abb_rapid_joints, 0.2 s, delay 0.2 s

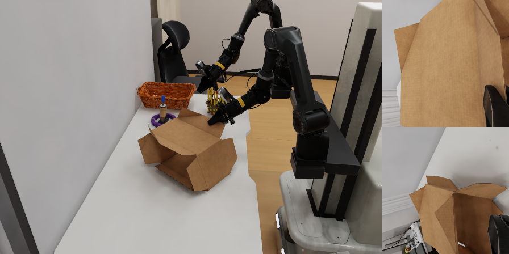R joints 14 108 -38 -46 -39 107, 374 -117 211, 58 59 -55, -39 -39 -83, 0. L joints -62 122 -45 -84 -58 82, 312 95 166, 83 19 -52, -37 -51 -78, 3. Camera 276 1183 758, 9 -87 -49, -99 -11 0
T_ROB_R: MoveAbsJ [13.8,107.7,-38.1,-45.7,-38.9,107.2], vmax, fine, tool0;
T_ROB_R: g_MoveTo 0.0;
T_ROB_L: MoveAbsJ [-61.7,121.5,-44.6,-83.7,-58.0,81.7], vmax, fine, tool0;
T_ROB_L: g_MoveTo 2.7;

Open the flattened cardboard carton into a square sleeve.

T_ROB_L: MoveAbsJ [-62.5,121.5,-42.6,-82.9,-58.3,79.5], vmax, fine, tool0;
T_ROB_L: g_MoveTo 0.0;
